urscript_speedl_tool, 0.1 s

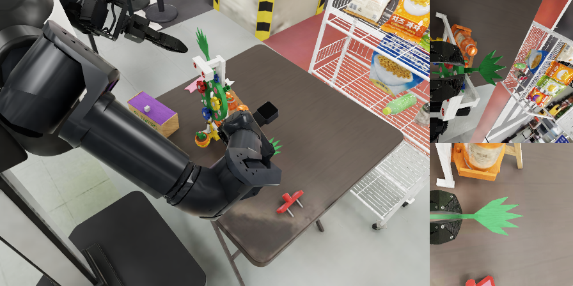R 122 891 647, 28 93 25, 57 4 -82, 7. L -95 589 823, 86 51 5, 40 -62 -68, 18. Camera 820, 0 78 63, 100 0 0

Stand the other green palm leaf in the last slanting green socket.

speedl(in_tool([0.068, -0.049, -0.186, 0.12, 0.87, 0.44]), a=5) # right
rq_move(255) # right
speedl(in_tool([0.000, 0.000, 0.000, 0.00, 0.00, 0.00]), a=5) # left
rq_move(205) # left
